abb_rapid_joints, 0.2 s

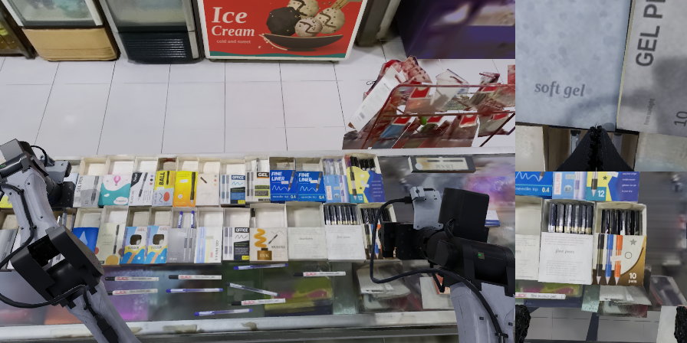R joints -13 67 69 -64 -7 -12, 272 -271 224, 47 2 -88, 0 -100 -2, 93. L joints 34 146 135 -69 -2 31, 437 537 49, 13 12 -98, 7 -99 -11, 3. Camera 40 48 934, 48 -3 -88, -4 -100 1
T_ROB_R: MoveAbsJ [-13.2,67.2,68.6,-63.6,-7.2,-11.8], vmax, fine, tool0;
T_ROB_R: g_MoveTo 93.2;
T_ROB_L: MoveAbsJ [34.3,146.4,135.3,-68.8,-1.5,30.6], vmax, fine, tool0;
T_ROB_L: g_MoveTo 3.0;

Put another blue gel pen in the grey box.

T_ROB_R: g_MoveTo 94.0;
T_ROB_L: MoveAbsJ [34.3,146.6,136.4,-74.1,-5.5,32.6], vmax, fine, tool0;
T_ROB_L: g_MoveTo 2.5;
